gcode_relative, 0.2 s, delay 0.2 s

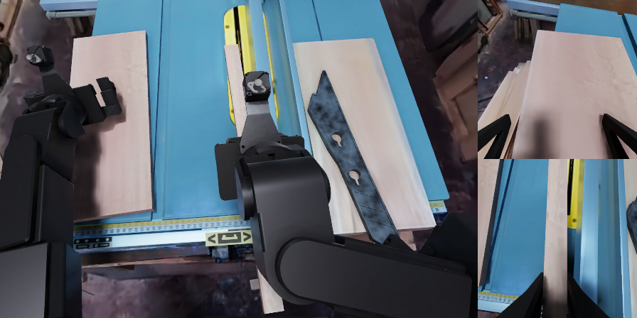R 469 92 123, 59 15 -79, 16 -98 -7, 23. L 639 406 24, 81 10 -58, 19 -98 9, 99. Camera 291 102 513, 39 1 -92, 1 -100 -1

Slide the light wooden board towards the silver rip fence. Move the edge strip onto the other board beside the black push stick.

T1 G91 G1 X4.3 Y-23.7 Z0.8 A-0.5 B-0.5 C0.1 S12.4
T2 G91 G1 X-5.5 Y-4.6 Z0.1 A-0.1 B0.7 C-0.5 S99.4
